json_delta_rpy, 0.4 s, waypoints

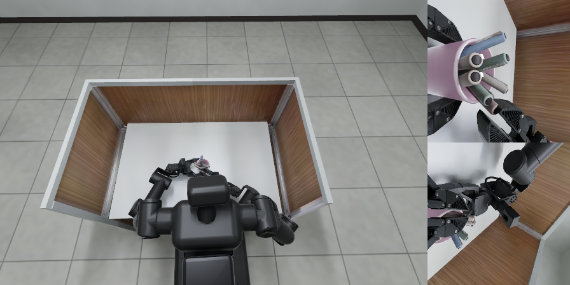R 350 38 125, 57 81 -16, 76 -44 49, 13. L 403 26 38, 16 -94 -31, -99 -17 0, 88. Camera -116 -19 1400, 46 -1 -89, -2 -100 0

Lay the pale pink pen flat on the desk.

{"right": {"position": {"x": -55.5, "y": 30.5, "z": 123.3}, "rotation": {"roll": 10.6, "pitch": 7.0, "yaw": 2.0}, "grip": 0.00}, "left": {"grip": 0.74}}
